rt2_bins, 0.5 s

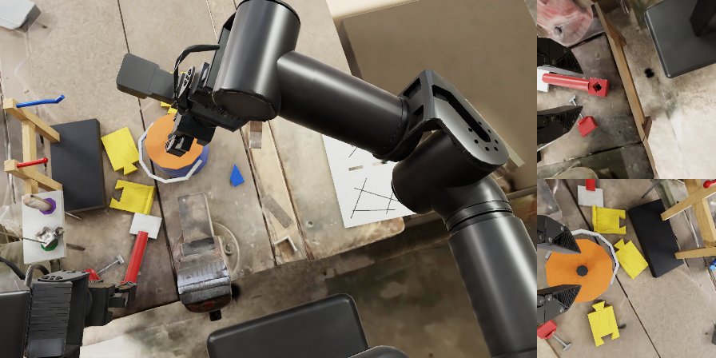R 518 102 135, 22 37 -90, 87 -49 1, 42. L 285 278 82, 16 -2 -99, 32 95 4, 43. Camera 206 16 890, 24 -6 -97, -26 -97 0

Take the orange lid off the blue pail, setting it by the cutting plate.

0 128 128 128 128 128 128 155 125 127 115 128 142 112 152
